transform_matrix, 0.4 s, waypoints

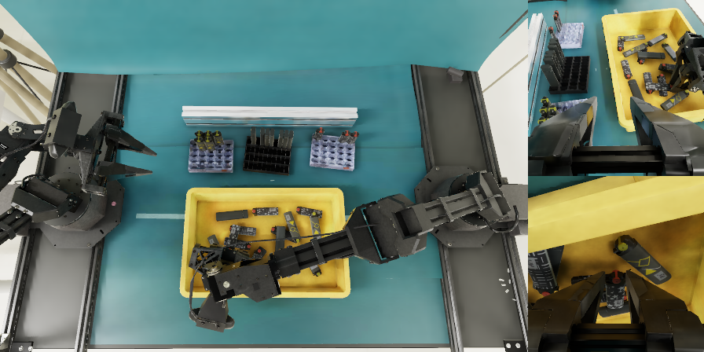R -115 98 26, 30 0 -95, 23 97 7, 19. L 48 242 214, -11 -92 -37, -99 13 -3, 31. Camera -158 24 806, 29 -1 -96, 0 -100 1
right matrix: -0.924 0.233 0.303 -0.115 0.244 0.970 0.000 0.098 -0.293 0.074 -0.953 0.026; gripper: 0.019
left matrix: -0.073 -0.991 -0.108 0.048 -0.360 0.127 -0.924 0.242 0.930 -0.029 -0.366 0.214; gripper: 0.031

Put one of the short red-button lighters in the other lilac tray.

right gripper: 0.004
left matrix: -0.033 -0.993 -0.115 0.040 -0.372 0.119 -0.920 0.260 0.927 0.013 -0.374 0.208; gripper: 0.032
